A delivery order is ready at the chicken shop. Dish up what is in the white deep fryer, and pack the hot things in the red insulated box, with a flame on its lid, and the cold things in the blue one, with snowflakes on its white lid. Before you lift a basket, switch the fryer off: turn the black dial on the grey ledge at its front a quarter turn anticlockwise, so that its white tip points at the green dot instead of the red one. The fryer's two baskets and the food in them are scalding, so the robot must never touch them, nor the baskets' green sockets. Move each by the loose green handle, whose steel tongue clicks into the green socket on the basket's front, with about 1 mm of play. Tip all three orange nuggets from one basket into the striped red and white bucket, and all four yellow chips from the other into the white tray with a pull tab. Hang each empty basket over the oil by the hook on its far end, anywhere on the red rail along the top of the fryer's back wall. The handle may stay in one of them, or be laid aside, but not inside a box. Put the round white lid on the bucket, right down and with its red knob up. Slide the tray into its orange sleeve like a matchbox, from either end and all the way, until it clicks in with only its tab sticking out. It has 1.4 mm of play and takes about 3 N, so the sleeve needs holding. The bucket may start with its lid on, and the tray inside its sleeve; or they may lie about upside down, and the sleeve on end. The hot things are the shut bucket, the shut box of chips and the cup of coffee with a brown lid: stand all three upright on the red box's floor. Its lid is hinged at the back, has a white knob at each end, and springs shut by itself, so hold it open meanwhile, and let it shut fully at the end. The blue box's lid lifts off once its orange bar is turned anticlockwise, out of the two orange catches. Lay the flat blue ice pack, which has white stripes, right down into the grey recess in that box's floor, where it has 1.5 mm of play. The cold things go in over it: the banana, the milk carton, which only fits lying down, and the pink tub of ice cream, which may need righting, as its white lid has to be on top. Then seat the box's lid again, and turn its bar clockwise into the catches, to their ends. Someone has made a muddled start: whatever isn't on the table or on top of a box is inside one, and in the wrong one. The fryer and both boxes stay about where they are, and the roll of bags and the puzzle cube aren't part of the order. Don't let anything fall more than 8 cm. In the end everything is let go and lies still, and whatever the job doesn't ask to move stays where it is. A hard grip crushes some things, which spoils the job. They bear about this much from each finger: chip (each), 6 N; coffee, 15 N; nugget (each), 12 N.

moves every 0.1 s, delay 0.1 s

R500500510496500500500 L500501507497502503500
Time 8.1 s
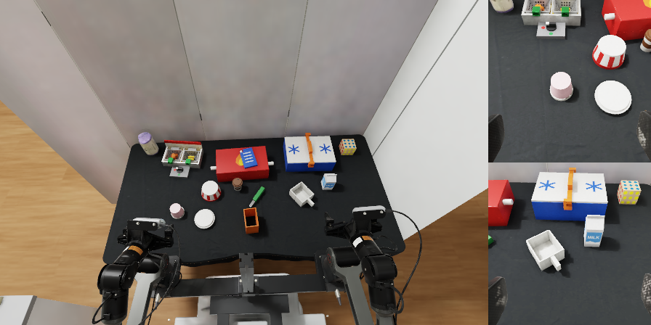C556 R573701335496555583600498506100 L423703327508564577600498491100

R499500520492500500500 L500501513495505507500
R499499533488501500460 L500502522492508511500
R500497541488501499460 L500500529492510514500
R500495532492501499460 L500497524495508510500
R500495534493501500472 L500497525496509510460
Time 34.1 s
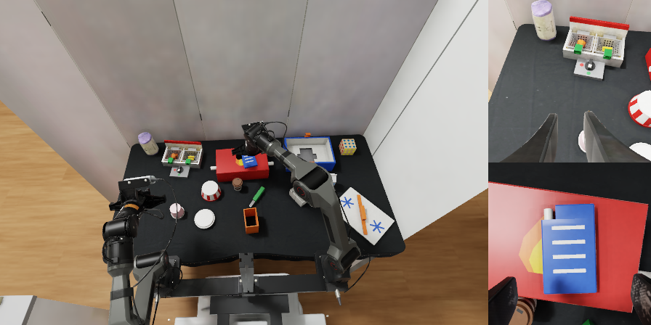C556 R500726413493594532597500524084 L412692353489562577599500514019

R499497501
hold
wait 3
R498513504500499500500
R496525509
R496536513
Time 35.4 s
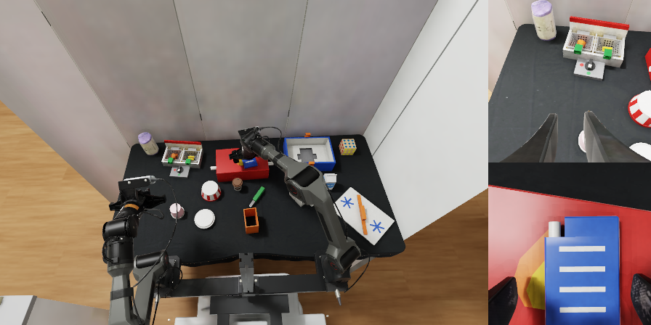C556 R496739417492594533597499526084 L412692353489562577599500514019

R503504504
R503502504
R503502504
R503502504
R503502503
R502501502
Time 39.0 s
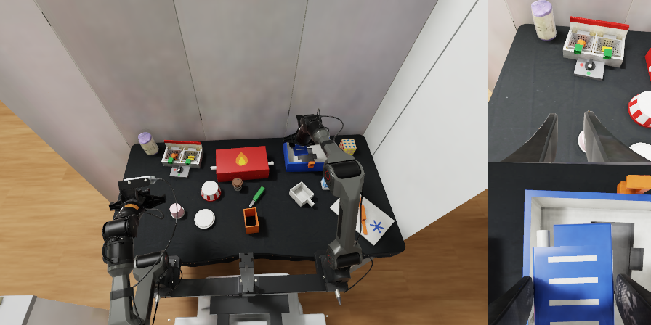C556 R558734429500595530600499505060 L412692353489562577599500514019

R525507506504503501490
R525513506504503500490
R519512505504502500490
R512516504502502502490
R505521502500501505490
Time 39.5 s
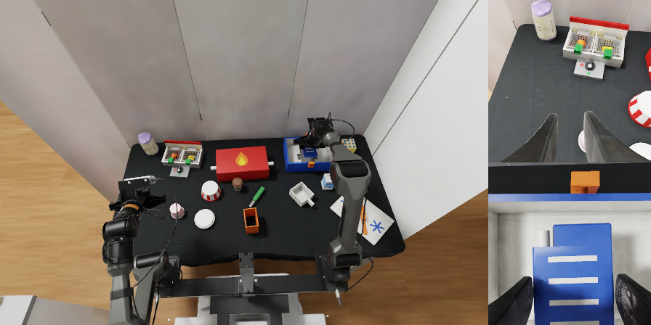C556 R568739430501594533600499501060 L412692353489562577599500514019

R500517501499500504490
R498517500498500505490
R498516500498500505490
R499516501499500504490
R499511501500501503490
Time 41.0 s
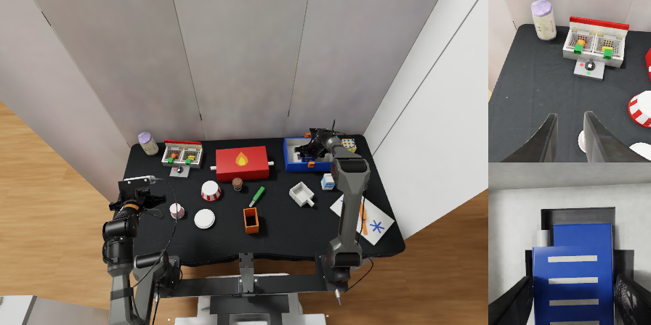C556 R568754428490596527599510501060 L412692353489562577599500514019

R500499503
R499499503
R500499503
R500498502
R500498502
R500498502
R500498502
R500498501
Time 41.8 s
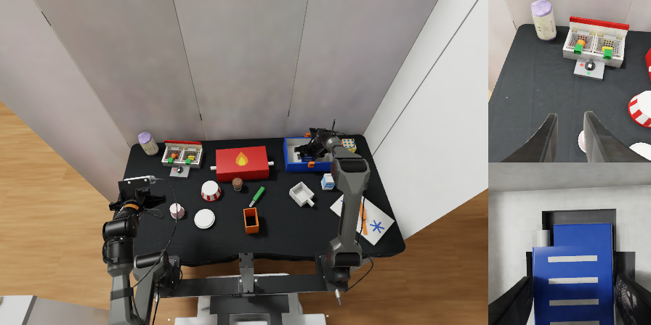C556 R567754429490596527599510501060 L412692353489562577599500514019

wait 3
R500504501
R501507501499501500490
R501510502
R501511502498501499490
R501508501
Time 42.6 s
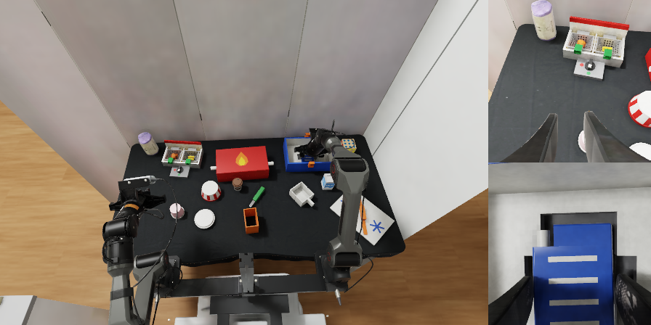C556 R567755429490596527599510501060 L412692353489562577599500514019

R501504500
R500504498
R500504498
R502504499
R503504501
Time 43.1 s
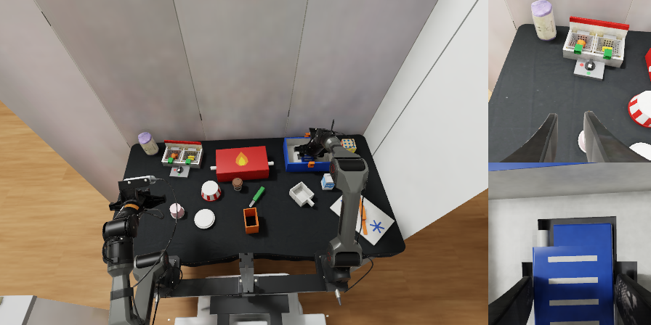C556 R568756430490596527599510500060 L412692353489562577599500514019

R504504501
R505504501
R505504501
R505503502
R504501502
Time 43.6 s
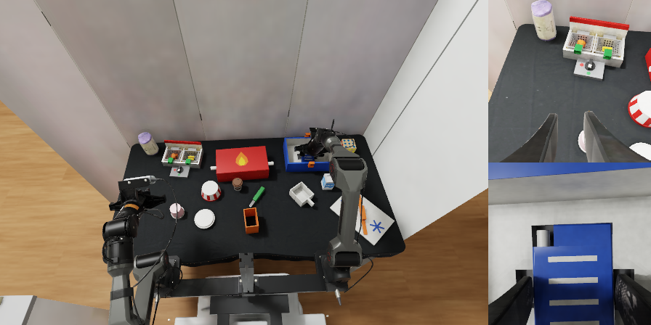C556 R569757431490596526599510499060 L412692353489562577599500514019

R504501502
R504501502
R504501501
R503503501502500498490
R502504500503500495490
R501506500504500494490
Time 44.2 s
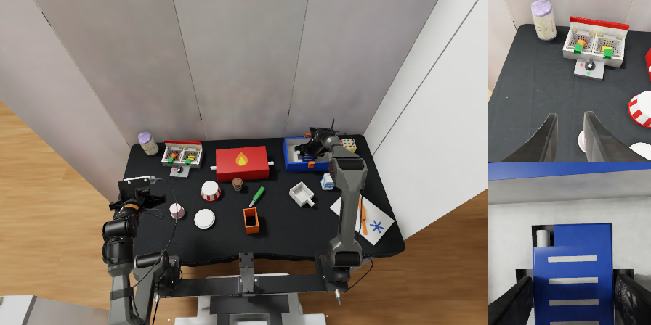C556 R569757432491596527600509500060 L412692353489562577599500514019

R500507498505500493490
R499507497504500493490
R498507496504500493490
R498506496502500495490
R498505496
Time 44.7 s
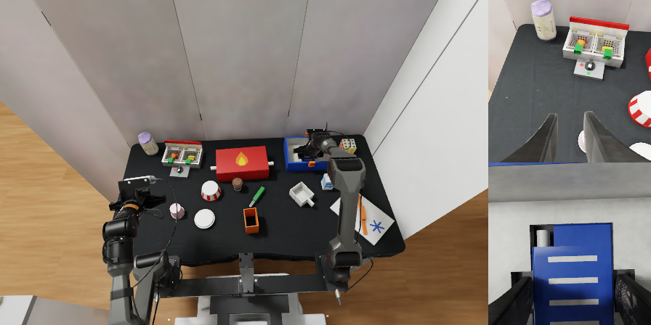C556 R569759432500594533600500500060 L412692353489562577599500514019

R498504496
R498504496
R498504496
R498503496
R499503496
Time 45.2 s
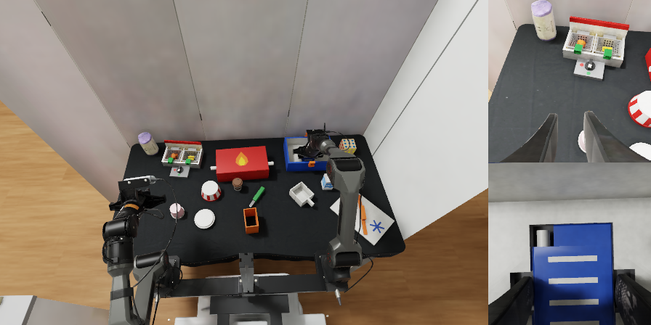C556 R569759432501594534600499500060 L412692353489562577599500514019

R499503497
R500503497
R500503497
R500503497
R500502497
R500502497
R500502497
R500502497
R500502498
R500502498
R500502498
R500502498
R500502498
R500501498
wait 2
R500501499500500500514 L505504504496503500500
R500501500500500500510 L510508508492506500500
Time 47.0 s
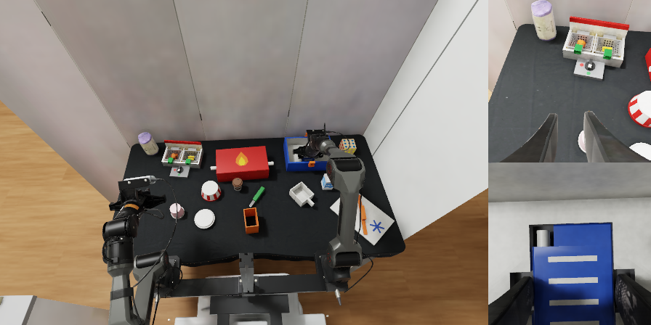C556 R569759432501594534600499500060 L412692353489563577599500514019

R500501500500500500507 L517513514487510500500
R499499501 L520518516483512501500
R499486497 L524521517480513501540
R499472491 L526523517480514502540
R496461488 L527524517480514503540
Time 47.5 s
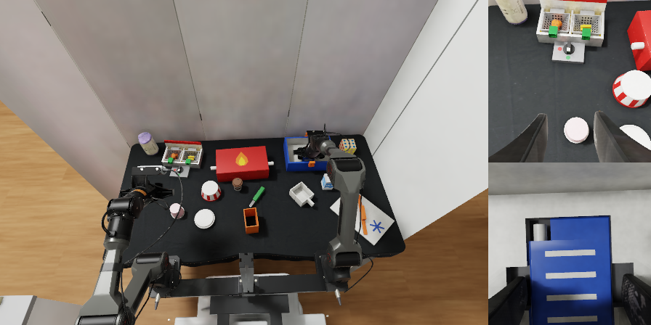C556 R569759430501595533600499500069 L420697361501576565600500498044

R494450489502501500500 L528525517480514504540
R494459497503501500500 L519518510486509503532
R487460498504502500474 L516516508488508503515
R480460494503504499474 L516517508488508504500
R475456490502505499486 L520518510486510504500
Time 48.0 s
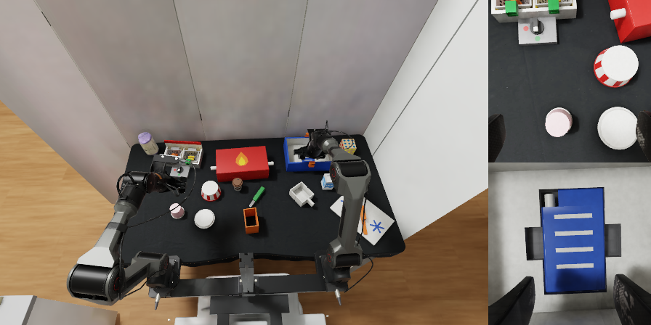C556 R567748422503596527600497499051 L429706369508589545599499484098

R481464496503504499500 L514513505490507504500
R479469494503505500500 L514514505490507504500
R474470491503507500500 L517517507489508505500
R468468487503509500500 L520520510487509505500
R475473492503507501500 L514516506490507504500
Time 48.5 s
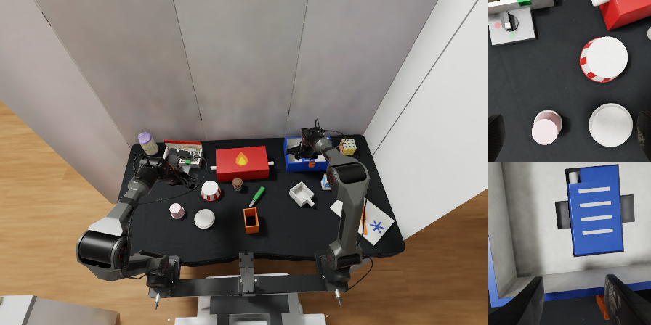C556 R558740415508597523600494492043 L437712374509595531596499473099

R474477490503508501500 L515517506490507505500
R470479487503509502500 L519521507489508505500
R466479484502511502500 L523525510488510506500
R473481490503508502500 L516519505490508505500
R473483489503508502500 L515520505491508505500
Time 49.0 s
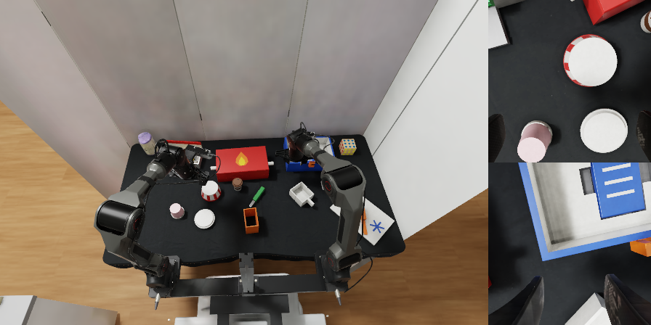C556 R546735406511598519598493480043 L446722381507599515593499463099

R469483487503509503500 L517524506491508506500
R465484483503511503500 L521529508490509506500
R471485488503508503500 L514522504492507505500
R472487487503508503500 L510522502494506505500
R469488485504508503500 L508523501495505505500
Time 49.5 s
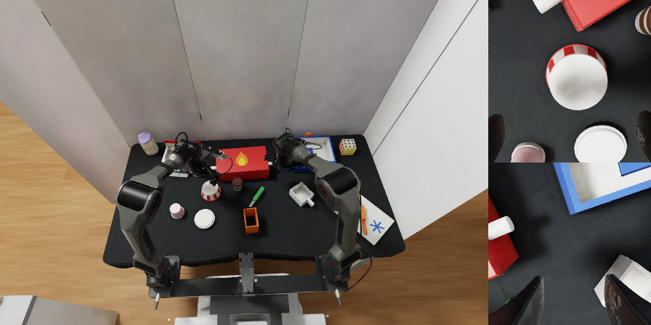C556 R535734398513598515595492470043 L453732386504600506589499455099

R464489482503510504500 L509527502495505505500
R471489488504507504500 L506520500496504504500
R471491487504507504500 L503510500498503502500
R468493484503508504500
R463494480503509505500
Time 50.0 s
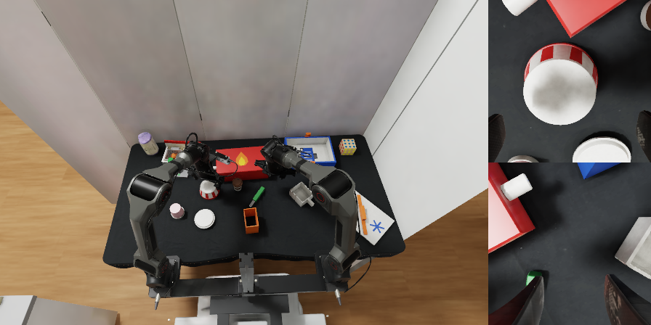C556 R525735390514598514592493461043 L456740386501600500588499452099

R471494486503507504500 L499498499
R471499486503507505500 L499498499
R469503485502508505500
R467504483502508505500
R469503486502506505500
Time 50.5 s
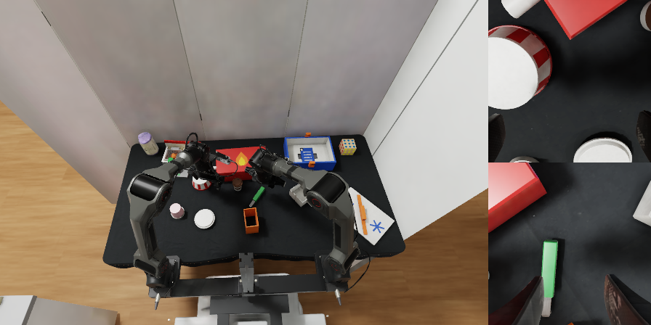C556 R515737381514598514588494452043 L456740386501600500587499451099

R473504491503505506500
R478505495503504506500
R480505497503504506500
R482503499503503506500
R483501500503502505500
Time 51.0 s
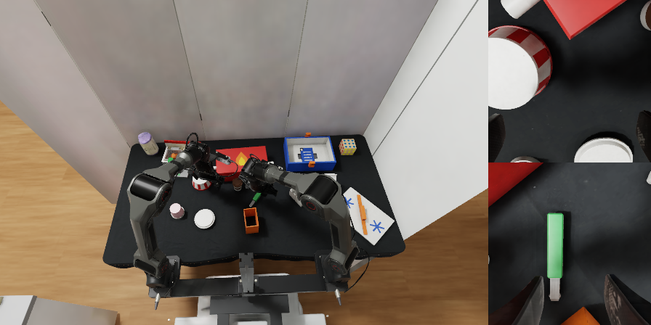C556 R509742375514598513585495447043 L456740386501600500587500451099

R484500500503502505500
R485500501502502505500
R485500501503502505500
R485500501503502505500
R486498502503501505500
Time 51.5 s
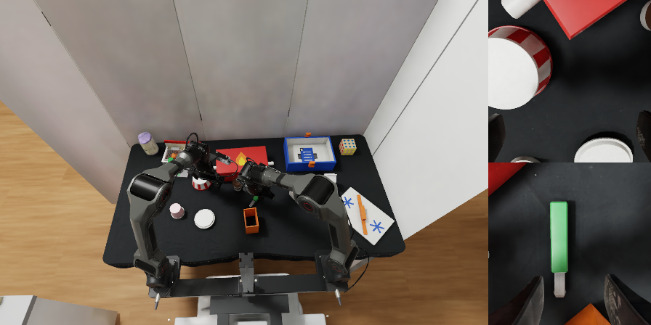C556 R506744374514598513583496445043 L456740386501600500587500451099

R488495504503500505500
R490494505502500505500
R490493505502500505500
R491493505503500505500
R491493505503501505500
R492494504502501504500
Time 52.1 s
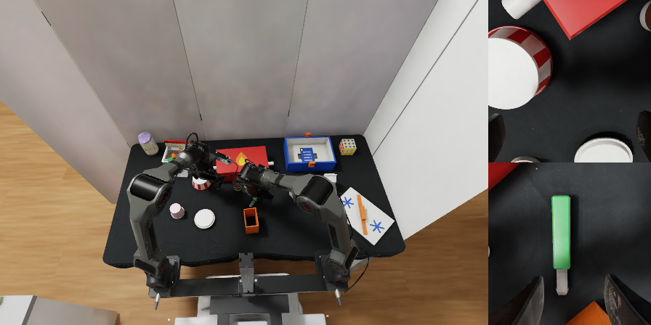C556 R506745373513598513583496445043 L456739386501600500587500451099

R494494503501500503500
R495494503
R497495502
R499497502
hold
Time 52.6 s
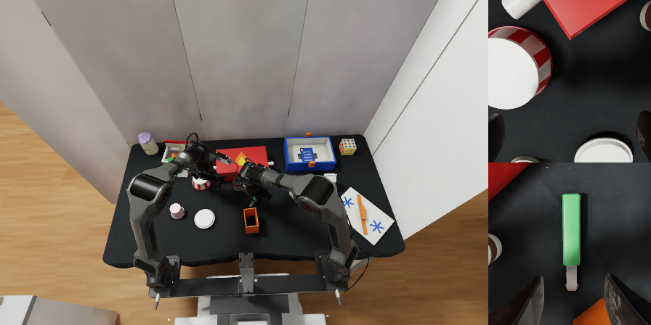C556 R504744374510599514583500444043 L456739386501600500587500451099

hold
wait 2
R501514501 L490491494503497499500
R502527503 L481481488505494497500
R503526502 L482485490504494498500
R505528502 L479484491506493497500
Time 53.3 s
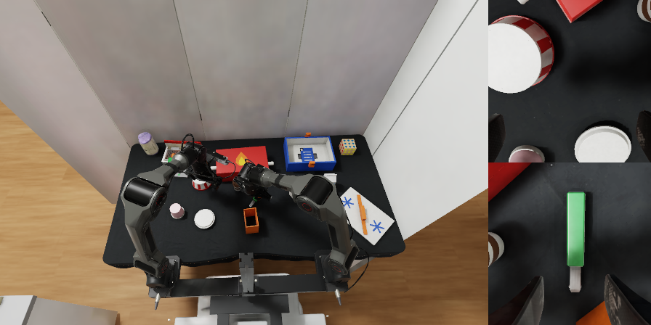C556 R503746375508599515584501445043 L453735383502600503588500452099

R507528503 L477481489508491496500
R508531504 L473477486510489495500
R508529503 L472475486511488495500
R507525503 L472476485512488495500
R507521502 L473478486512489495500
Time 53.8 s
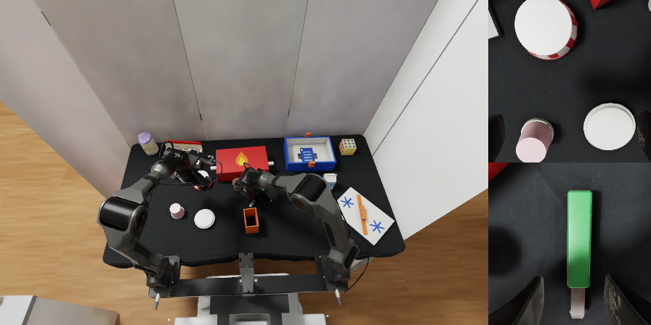C556 R503756376508599514584501446043 L442723376506598517593501463099

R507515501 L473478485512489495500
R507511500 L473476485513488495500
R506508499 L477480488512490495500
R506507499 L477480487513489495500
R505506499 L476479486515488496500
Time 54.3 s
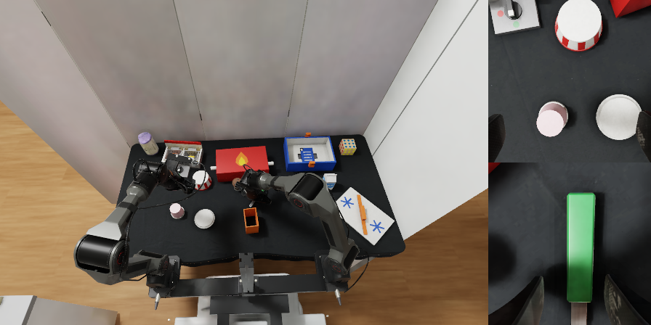C556 R504760376509599514584501445043 L431713369506593535597502476099

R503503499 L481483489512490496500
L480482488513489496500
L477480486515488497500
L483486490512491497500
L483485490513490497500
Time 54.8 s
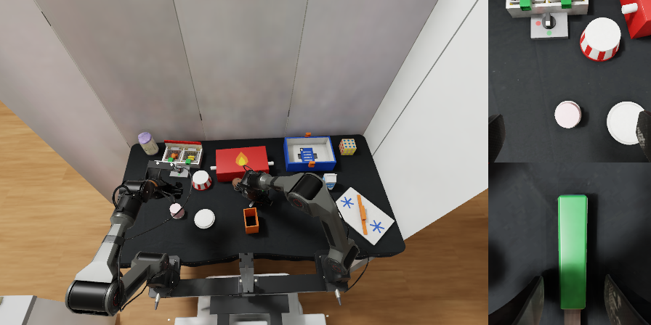C556 R505760376510599514584500445043 L424705363504586552599503489099

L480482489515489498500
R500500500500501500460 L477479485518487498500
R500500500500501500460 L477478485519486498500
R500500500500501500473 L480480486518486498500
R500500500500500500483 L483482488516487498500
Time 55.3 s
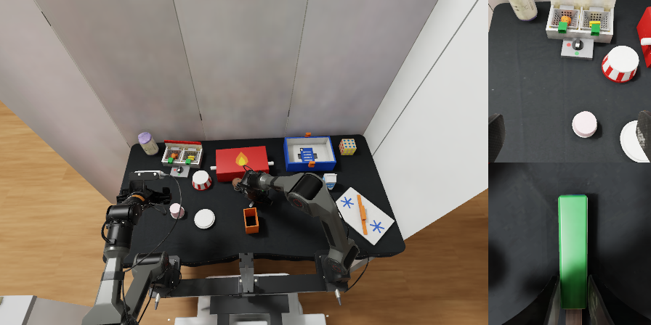C556 R505760376510599514583500444018 L415696355494572570600503505099

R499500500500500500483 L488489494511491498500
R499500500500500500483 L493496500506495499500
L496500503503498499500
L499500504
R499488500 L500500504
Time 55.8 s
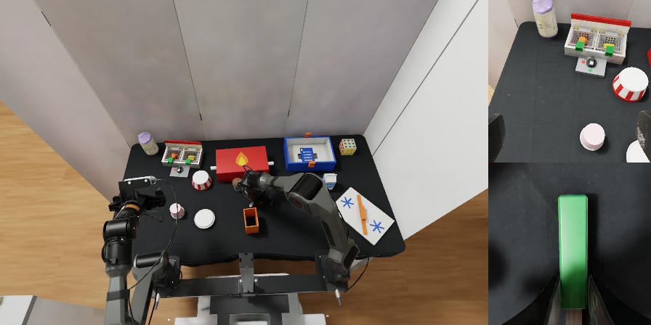C556 R505760376510599514583500444018 L411692352488563576599502514099

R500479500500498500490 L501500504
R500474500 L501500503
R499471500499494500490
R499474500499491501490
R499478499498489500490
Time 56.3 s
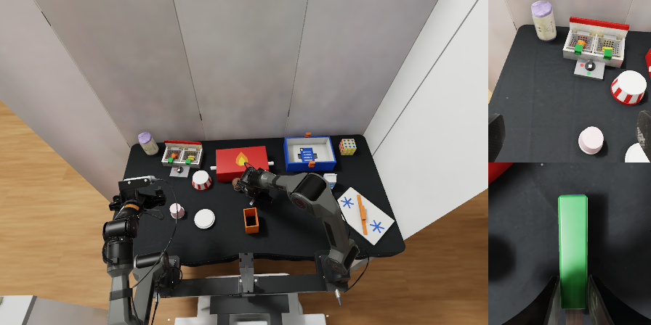C556 R505754376510599514586499449018 L412692353489562578599500514099

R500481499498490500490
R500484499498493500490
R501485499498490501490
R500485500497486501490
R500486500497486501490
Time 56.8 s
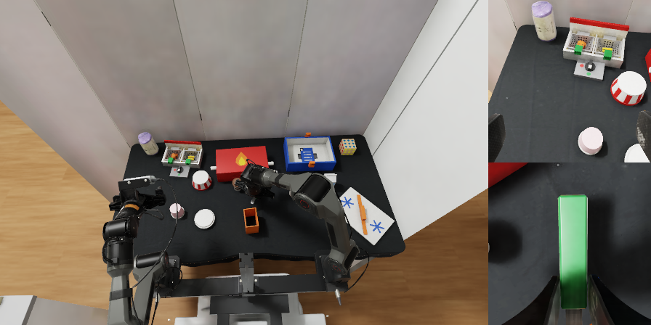C556 R505750376508599513592497461018 L412692353489562578599500514099

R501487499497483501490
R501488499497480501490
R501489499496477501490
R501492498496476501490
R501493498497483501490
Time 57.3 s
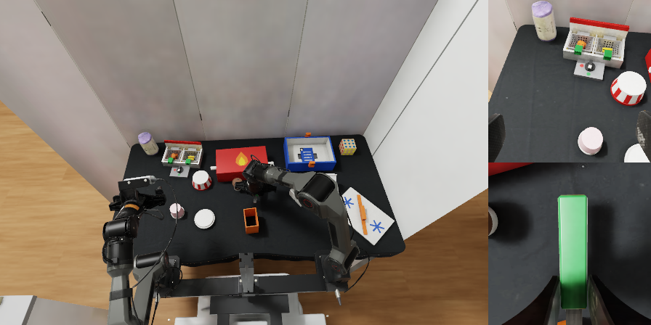C556 R506748376505599510599496487018 L412692353489562578599500515099

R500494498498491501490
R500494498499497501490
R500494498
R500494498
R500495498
